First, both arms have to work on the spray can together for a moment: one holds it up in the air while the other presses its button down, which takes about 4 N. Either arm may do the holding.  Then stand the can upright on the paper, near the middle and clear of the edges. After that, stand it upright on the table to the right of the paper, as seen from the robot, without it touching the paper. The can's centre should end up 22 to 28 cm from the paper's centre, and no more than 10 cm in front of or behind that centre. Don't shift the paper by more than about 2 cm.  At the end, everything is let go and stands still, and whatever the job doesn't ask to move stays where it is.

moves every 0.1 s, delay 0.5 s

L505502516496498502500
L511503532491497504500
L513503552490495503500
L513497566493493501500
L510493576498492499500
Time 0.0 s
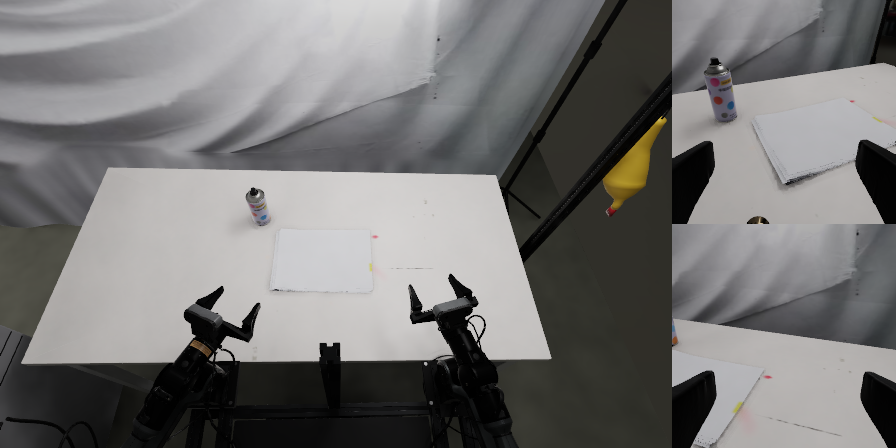C557 R558712341474513596596499526100 L439714334540522589591500459100

L507493580501492498500
L501497580503491498500
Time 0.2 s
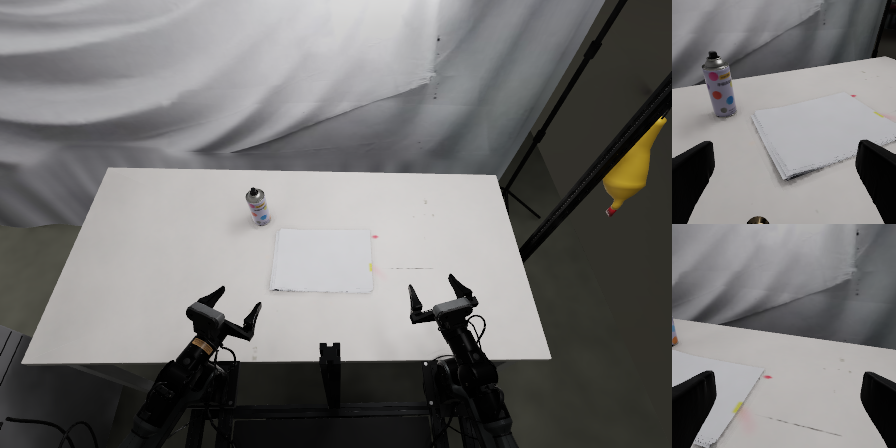C557 R558712341474513596596499526100 L440716336539528588591500460100

L497500580504491498500
L493504579506491499500
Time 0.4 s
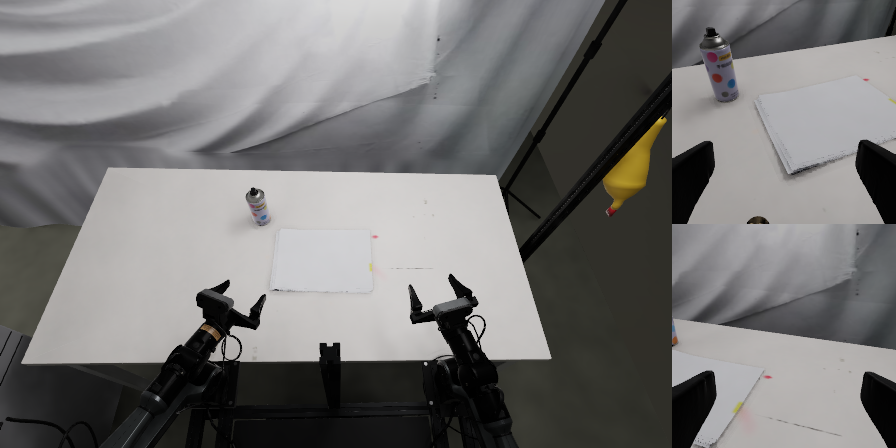C557 R558712341474513596596499526100 L441720343534538586593500463100

L491506579507491499500
L487510577507491499500
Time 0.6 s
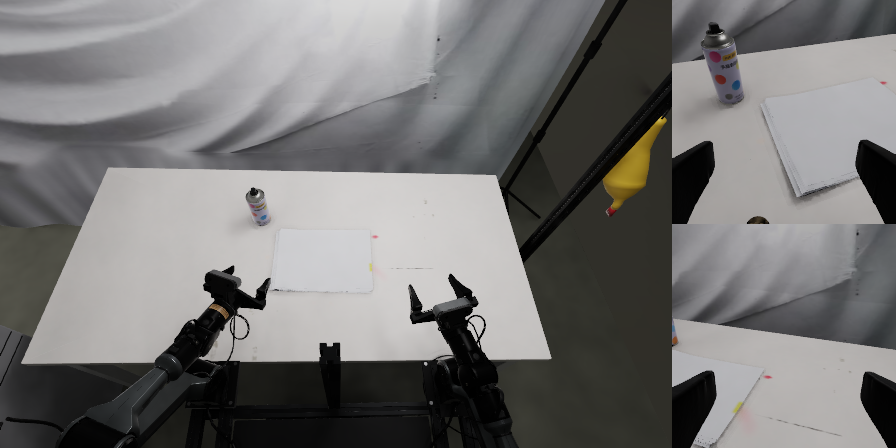C557 R558712341474513596596499526100 L443720355531541586594499467100

L484514575507490499500
L484514565507491499500
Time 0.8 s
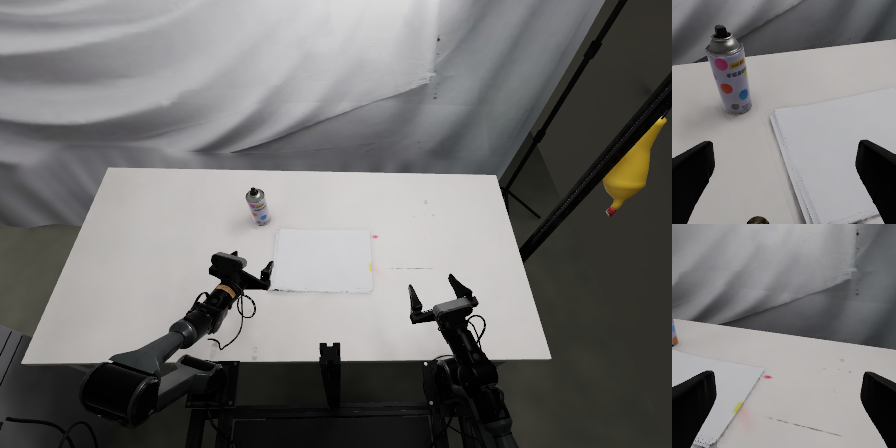C557 R558712341474513596596499526100 L443722367527543586596499471100

L485512556507493499500
L490504536506495499500
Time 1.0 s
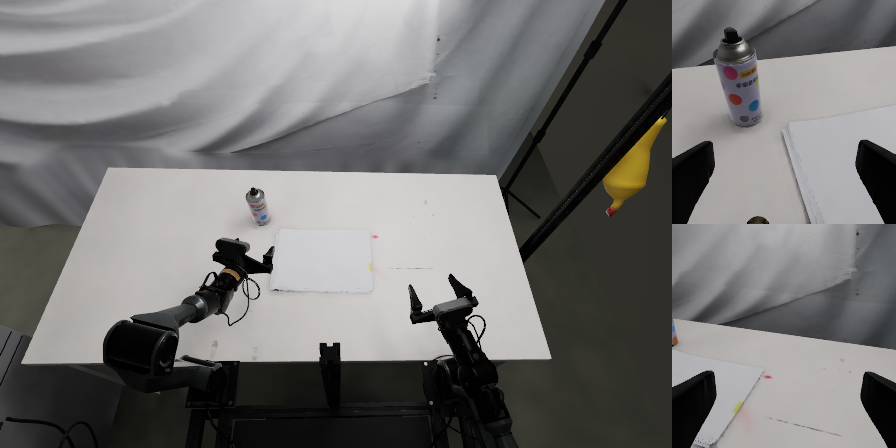C557 R558712341474513596596499526100 L442725380522542588597499476100

L494498520505497499500
L497494510504499500500
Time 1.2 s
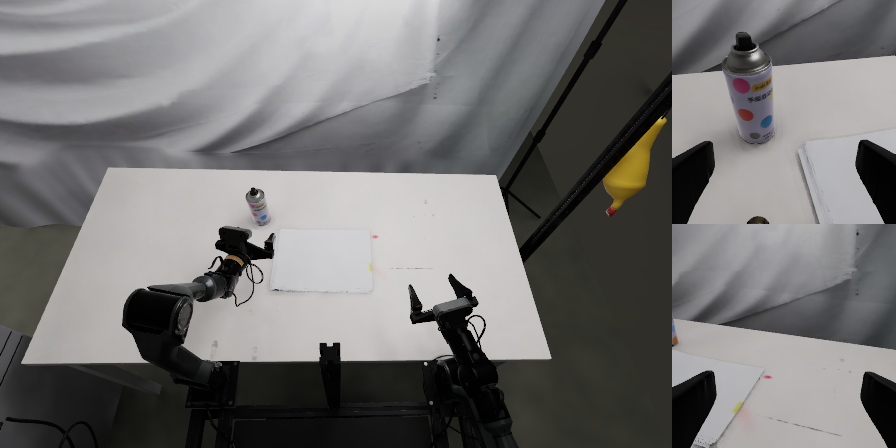C557 R558712341474513596596499526100 L440727389519541589598500479100

L498492507504499500500
L498492507503499499500
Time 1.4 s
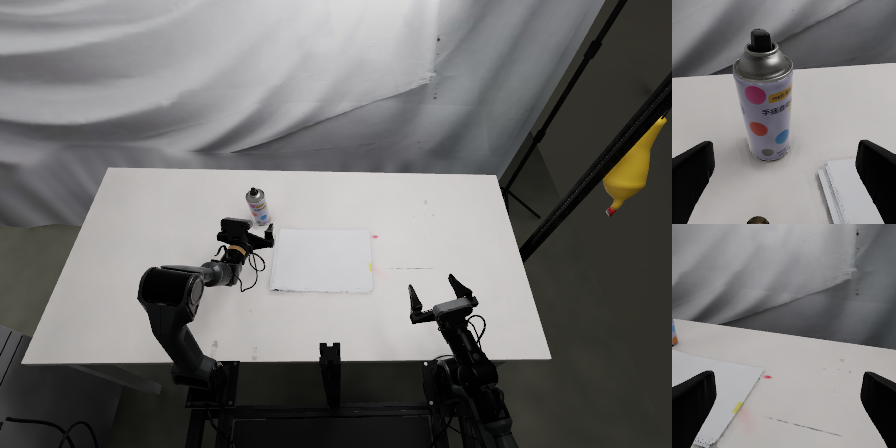C557 R558712341474513596596499526100 L438732399515540591599500484100

L499492507503499499500
L499494505
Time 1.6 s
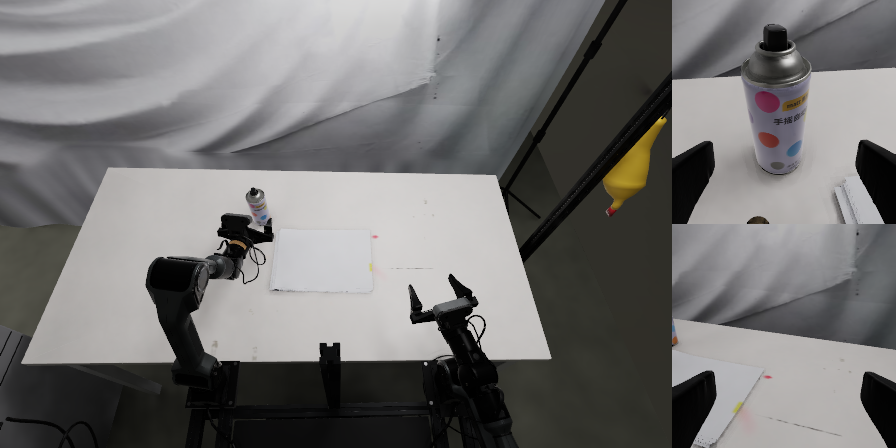C557 R558712341474513596596499526100 L436735406512538592599500487100

L499496503
L499499501
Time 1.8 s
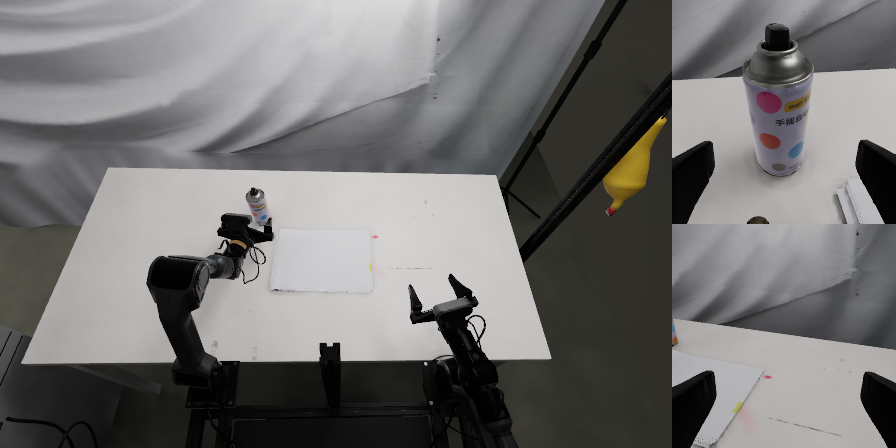C557 R558712341474513596596499526100 L435735406512538592599500487100

hold
hold
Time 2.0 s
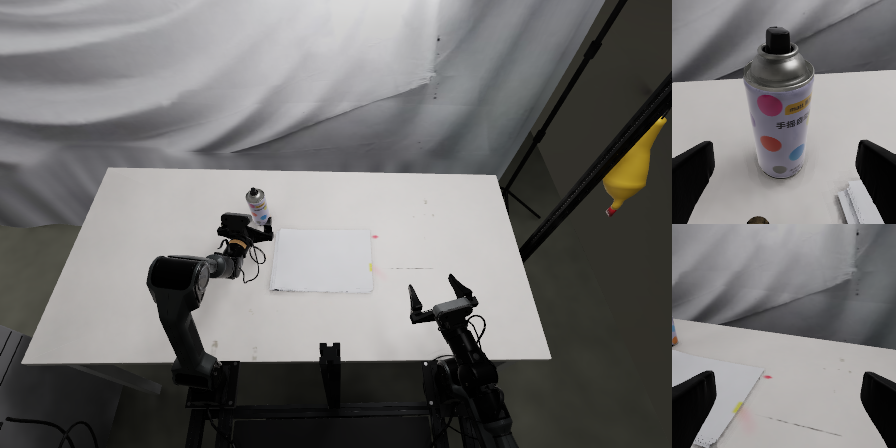C557 R558712341474513596596499526100 L435734407512537592599501487100

hold
hold
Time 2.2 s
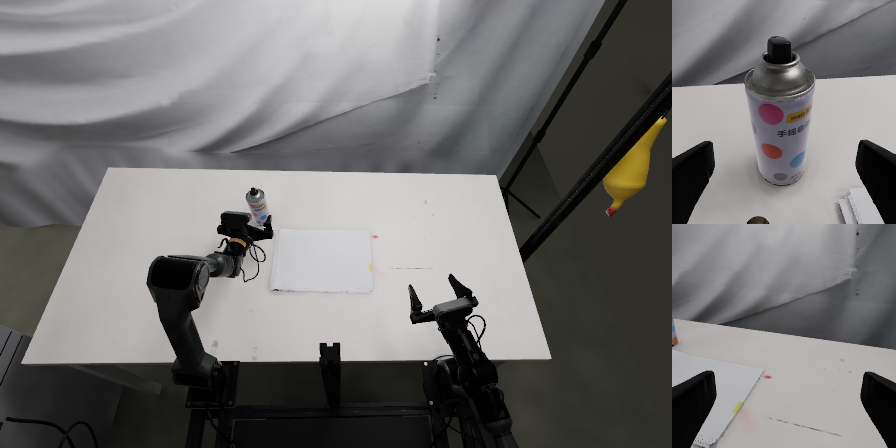C557 R558712341474513596596499526100 L435733408512536593599500487100

L501502513
L502504526
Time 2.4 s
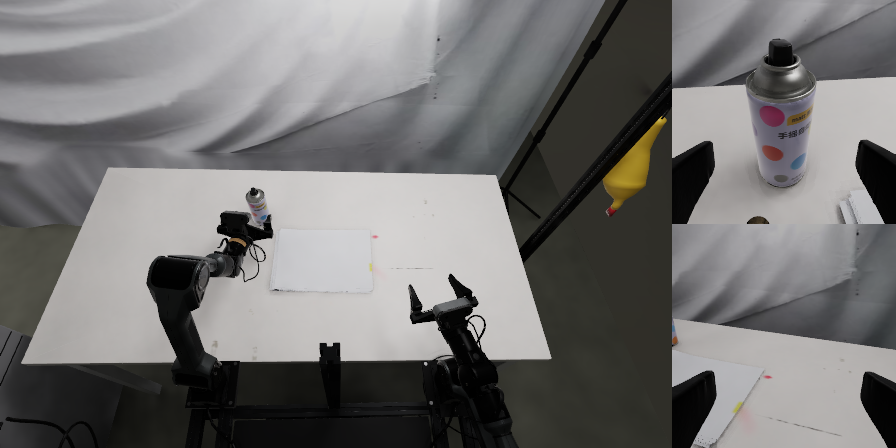C557 R558712341474513596596499526100 L435733408511535593599500488100

L503507536
L504511538
L504512531
L504511523497501501500
L503508512497501501460
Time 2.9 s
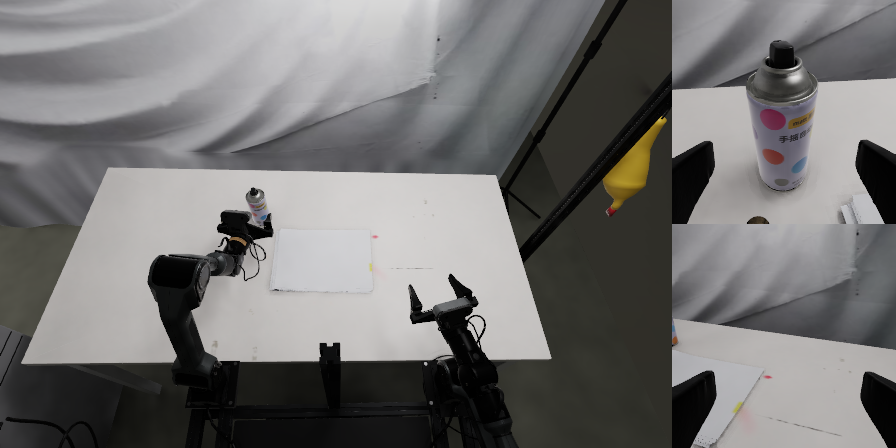C557 R558712341474513596596499526100 L435733411511534593599500488100

L502506504498501500460
L502505500498501500460
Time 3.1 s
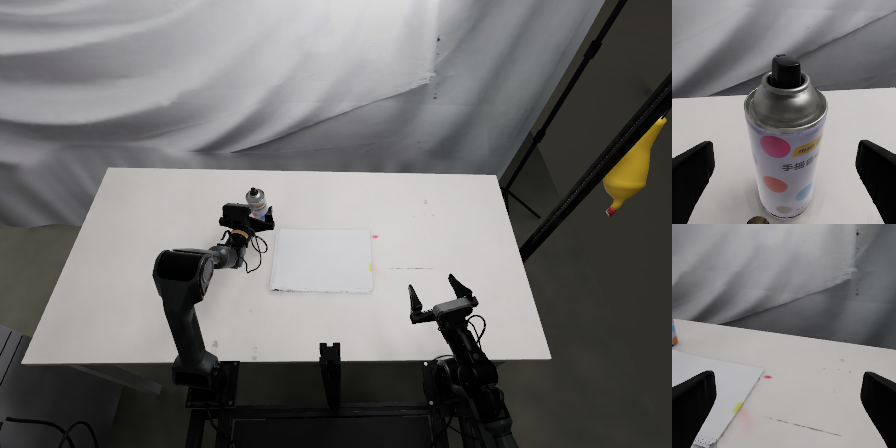C557 R558712341474513596596499526100 L435733416511533594599500488100

L502504499498501500478
L501504498498501501486
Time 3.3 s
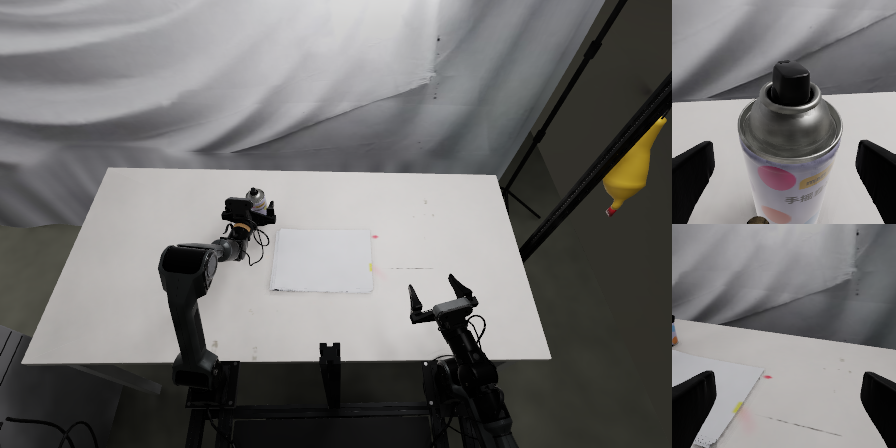C557 R558712341474513596596499526100 L436735423510533594599500489100

L501504498498501501486
L502504499498501501486
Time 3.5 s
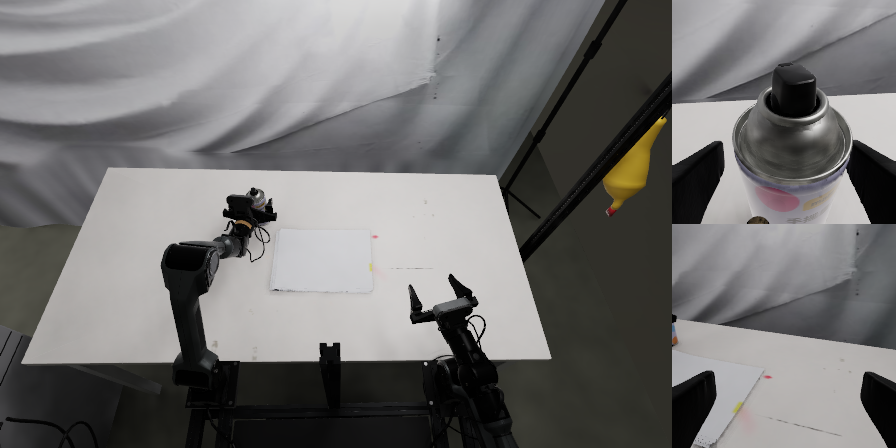C557 R558712341474513596596499526100 L436736425510533594599500489077

L502504499
L501504498
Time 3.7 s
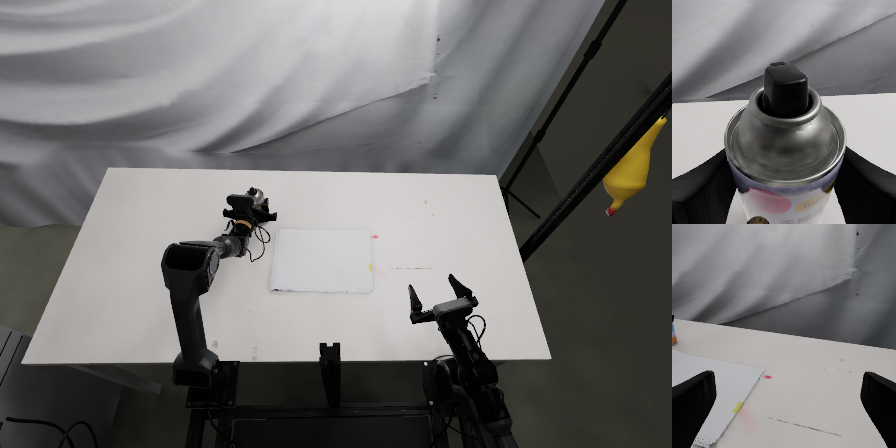C557 R558712341474513596596499526100 L436736425510533594599500489060

L501503498
L501503498
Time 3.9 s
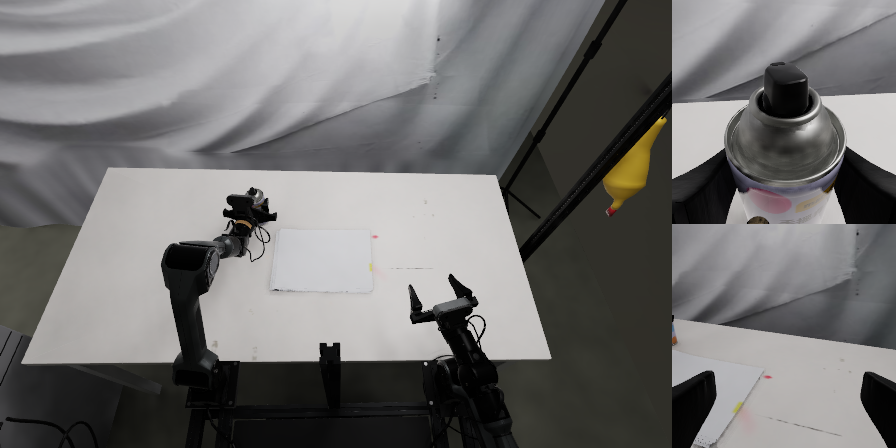C557 R558712341474513596596499526100 L436736425510533594599500489060

L501503498
L501503498
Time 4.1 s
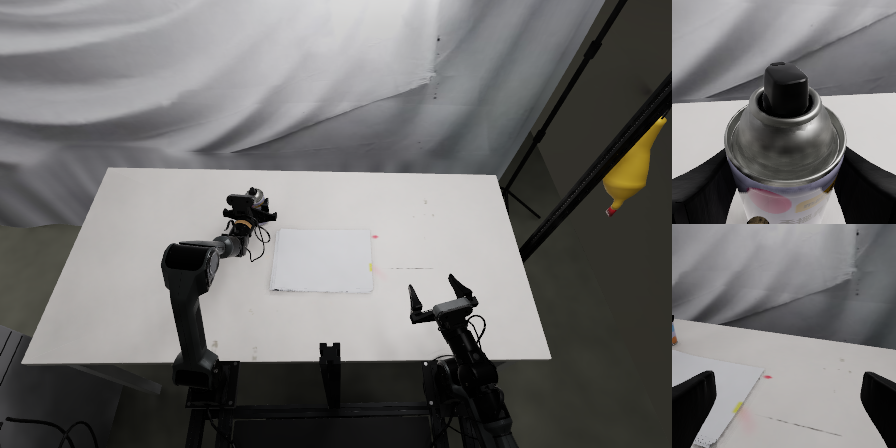C557 R558712341474513596596499526100 L436736425511533594599500489060

L501503498
L500503498
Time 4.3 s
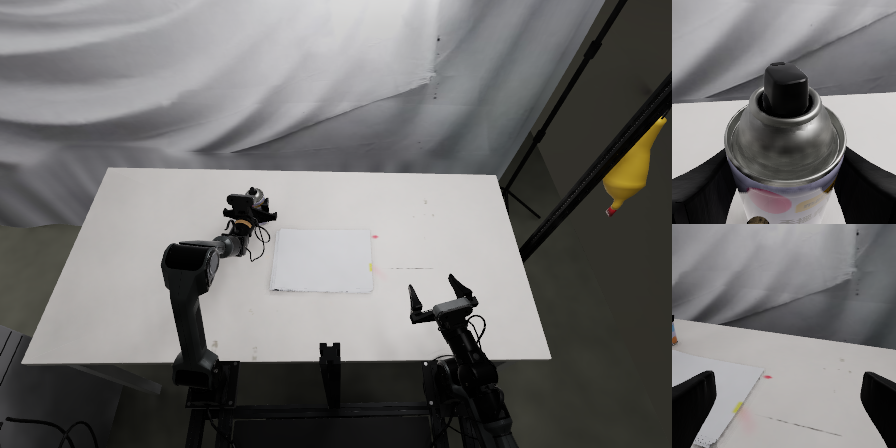C557 R558712341474513596596499526100 L436736425511534594599500488060

L500503499
L500503499
L500502499
L500502499
L500502499
L500502499
L500502499
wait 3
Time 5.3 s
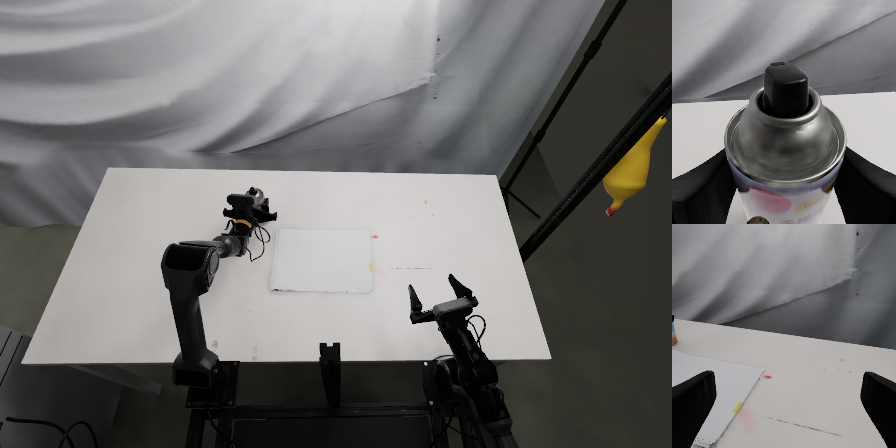C557 R558712341474513596596499526100 L436736425511534593599500488060

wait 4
R490496510499496499460 L499483500
R480492520498492497460 L499464500
R462482526499485498460 L506441495501502499490
R449471528501481499460 L514419493504505499490
R442466528501479501460 L533417483509512497490
R440465527500478502463 L551420475513518496490
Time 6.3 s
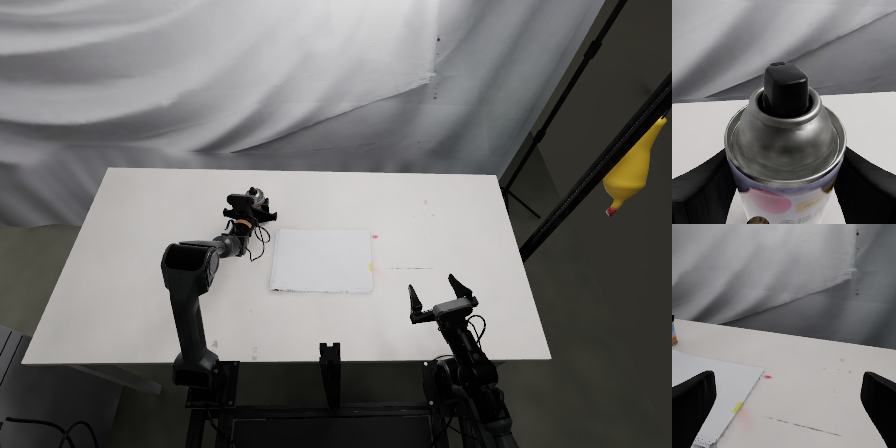C557 R558712342474514596596499527093 L436736425511534593599500488060

R440466527500478502479 L567437466515523495490
R438468528499478502500 L573453459513525495490
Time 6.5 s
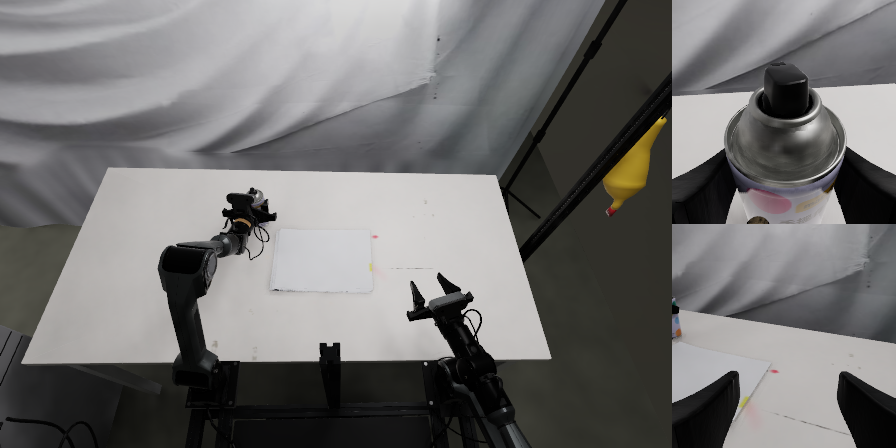C557 R554713345469518593595499532060 L436735423511541590599501488060

R437470529498479501500 L574461456512526494490
R439471530498482501500 L575460456512527492490
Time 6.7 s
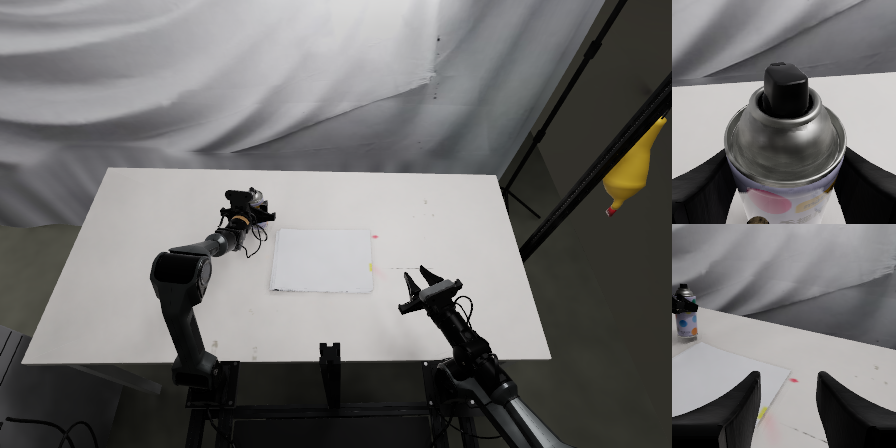C557 R545709349459519589591499542029 L437730420512547587599500486060

R440473531499484500500 L577456456513527491490
R440476531499485500500 L579456455513528490490
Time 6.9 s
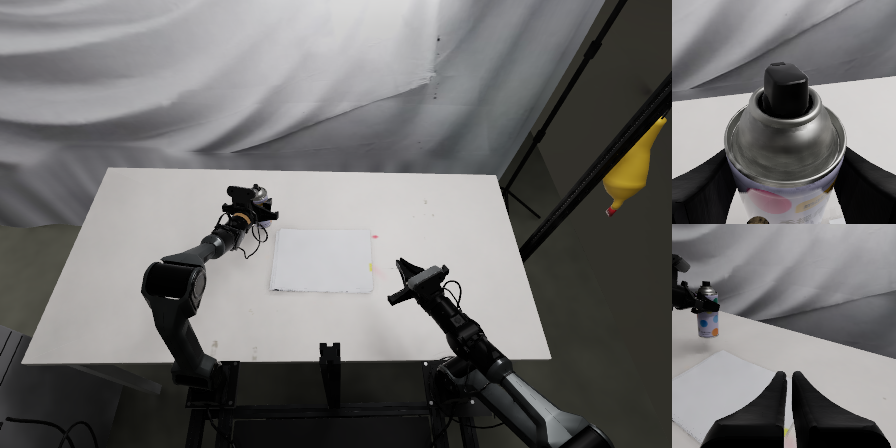C557 R536704353450520584586500551002 L444722415521546586597501477060

R448480527500487500500 L569457461512524489490
R455484523500489500500 L559458468511520489490
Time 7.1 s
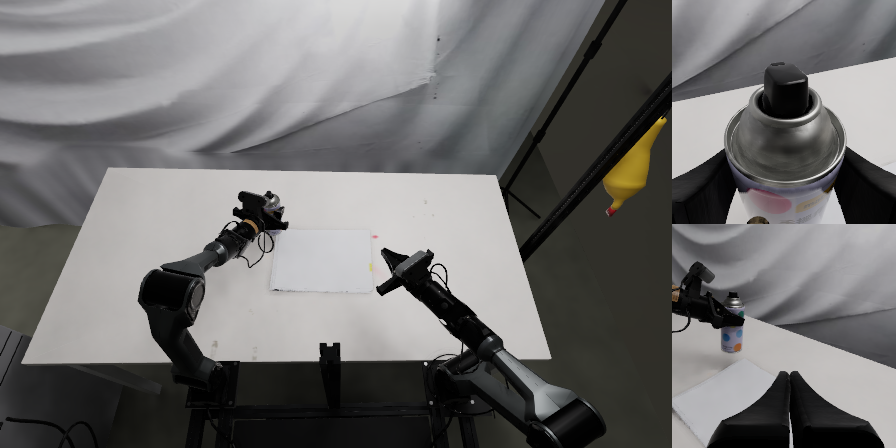C557 R526699358440520577579500561000 L454722407531547582593501464060

R472491513500493500500 L539459482510513489490
R485495505500496500500 L525460493509508489490
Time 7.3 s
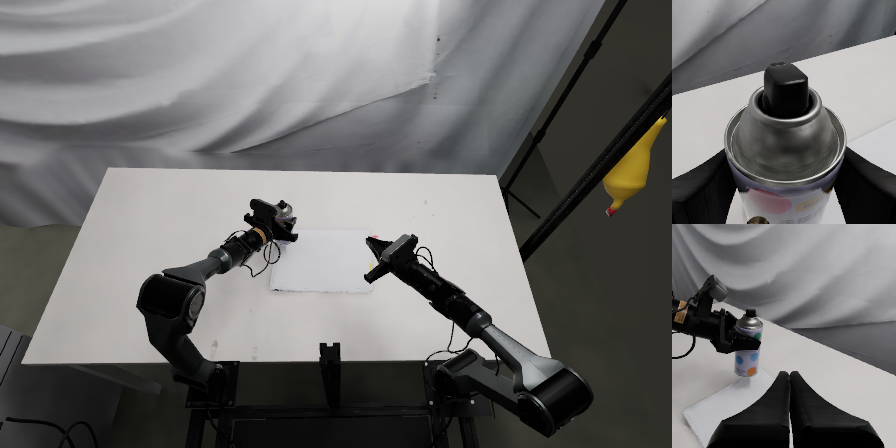C557 R517695364433522571573501568000 L465722399541548577588501452060

R493498500 L517460500509506489490
R495498499 L515460502509505489490
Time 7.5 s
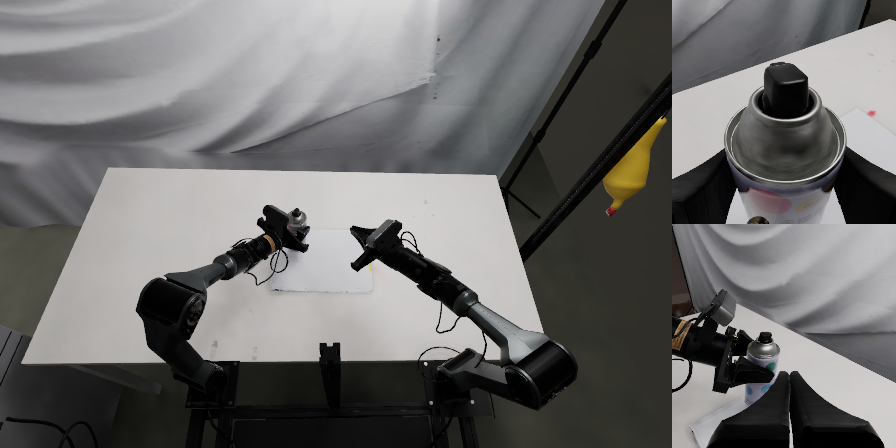C557 R507691369428523566568501574000 L475722391552547572581501441060

R496498500 L514460502510504489490
R496498500 L514460503510504489490
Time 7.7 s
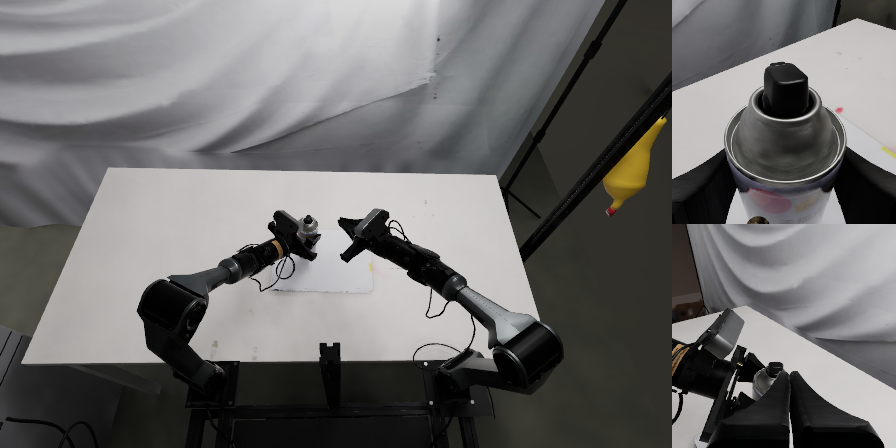C557 R502690372425523563564501576000 L481721387557547568576501435060

R497498500 L513463503509503490490
R498498499 L510472503507502492490
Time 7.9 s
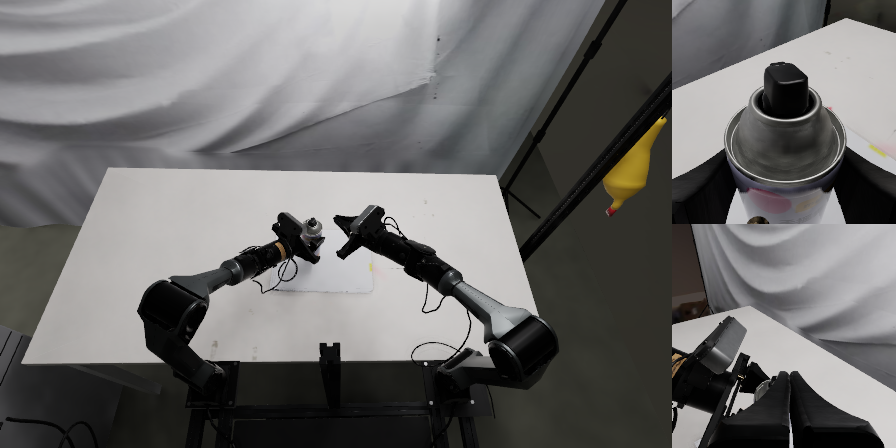C557 R499689374424523561563501578000 L484721384560546566574501432060

L506482502504501495490
L503492501502501497490
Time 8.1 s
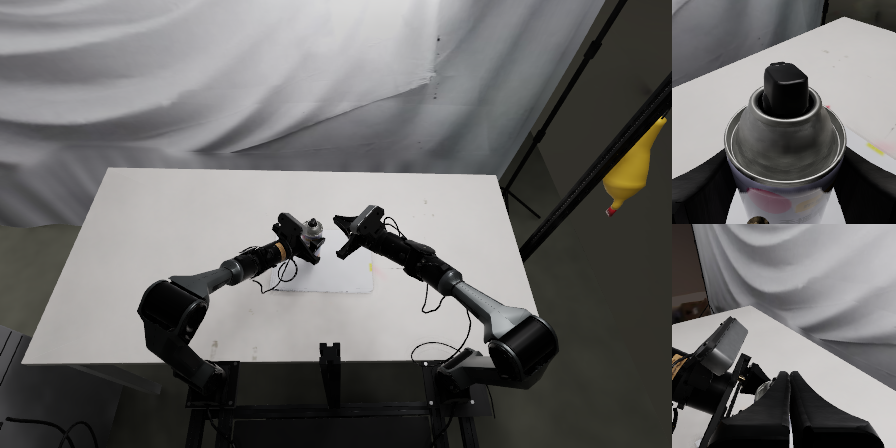C557 R499689373424524561563501578000 L485721384560546565573501432060

L501498500
hold
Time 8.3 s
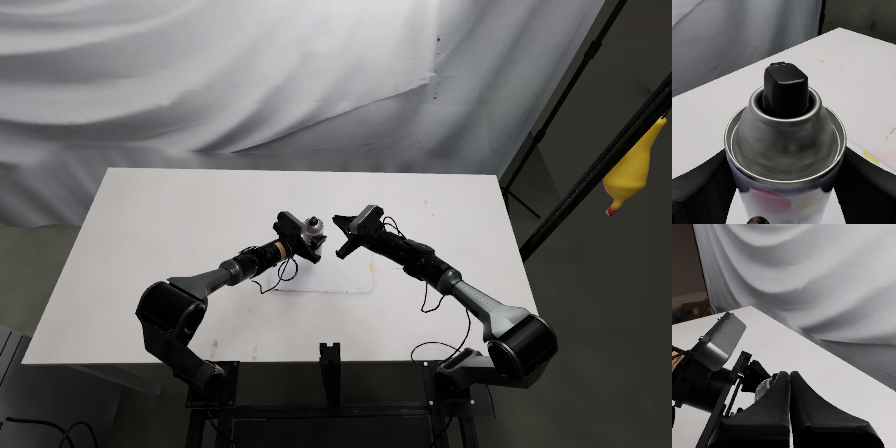C557 R498689374424523560562501578000 L486717384563542565572500431060

hold
L500502500
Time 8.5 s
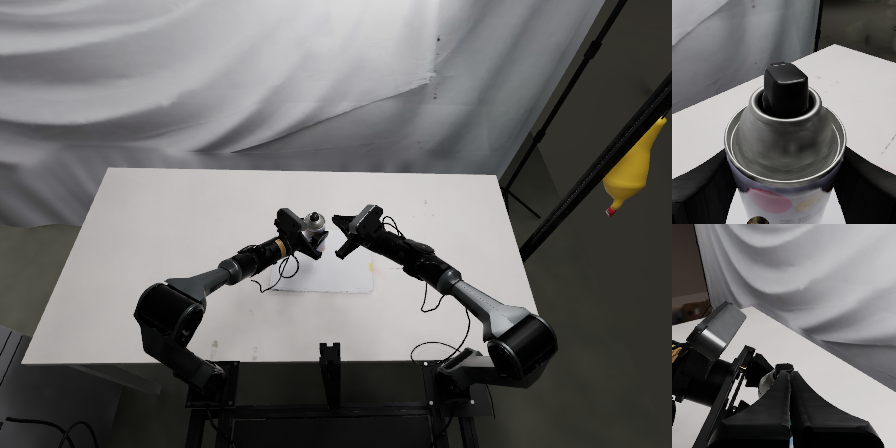C557 R498689373423523560562501579000 L487713385565537566572500430060

hold
hold
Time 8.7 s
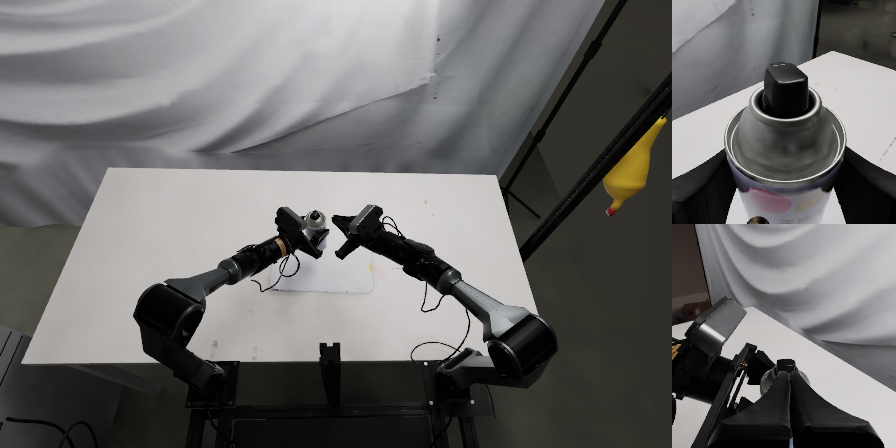C557 R498689373423523560562501579000 L488711385566535567571500430060

hold
hold
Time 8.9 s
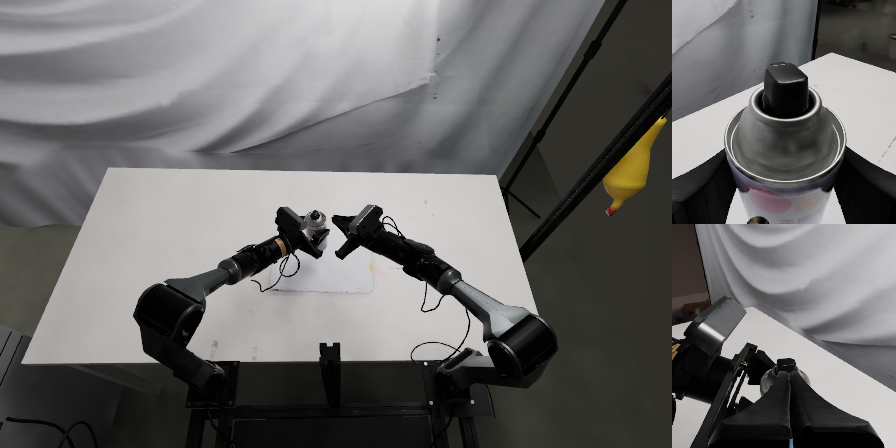C557 R498688373423523560562501579000 L488711385566535566571500430060

R489502509
R479504517
R472506524
R473507526
R480507521
R485511517
R489513513
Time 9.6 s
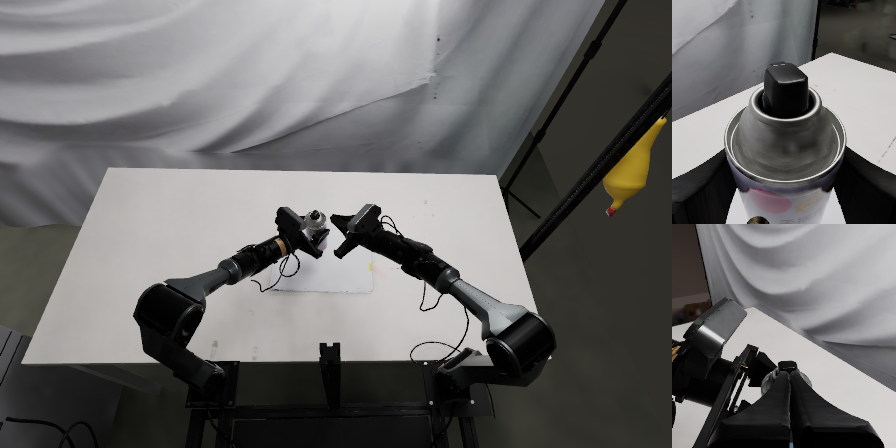C557 R496688374423523559561502579000 L488711385566535566571500430060

R492514511
R496513506
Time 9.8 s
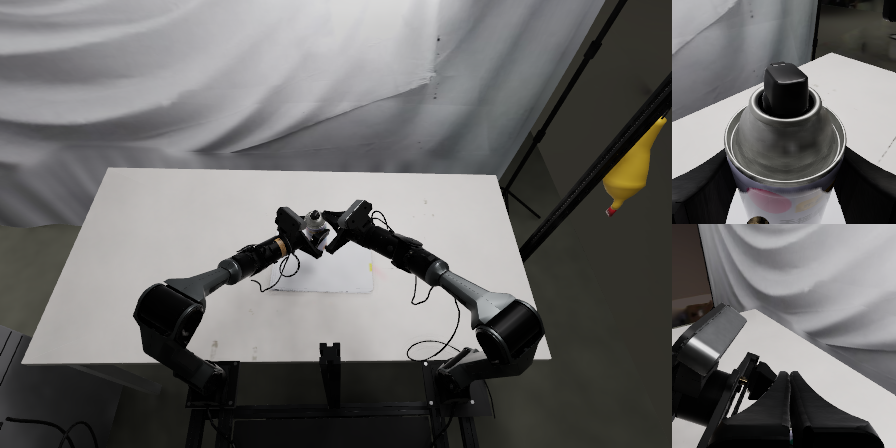C557 R490689378422522559560502580000 L488711385566535566571500430060

R498511503
R499510501
